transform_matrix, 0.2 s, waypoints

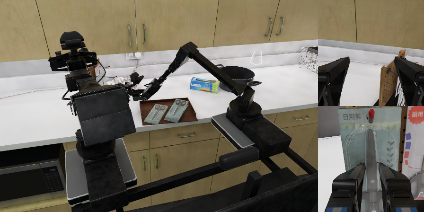R 514 168 185, 56 83 10, 83 -56 0, 19. L 294 311 466, 100 7 5, 7 -100 -1, 65. Camera -591 313 747, 79 -32 -53, -37 -93 0
right matrix: -0.051 0.829 0.557 0.514 -0.083 -0.559 0.825 0.168 0.995 -0.004 0.098 0.185; gripper: 0.019
left matrix: -0.046 0.066 0.997 0.294 -0.009 -0.998 0.066 0.311 0.999 -0.005 0.047 0.466; gripper: 0.065

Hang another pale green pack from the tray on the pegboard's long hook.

right matrix: -0.049 0.829 0.558 0.514 -0.085 -0.560 0.824 0.169 0.995 -0.007 0.098 0.187; gripper: 0.015
left matrix: -0.049 0.066 0.997 0.294 -0.011 -0.998 0.065 0.311 0.999 -0.008 0.049 0.467
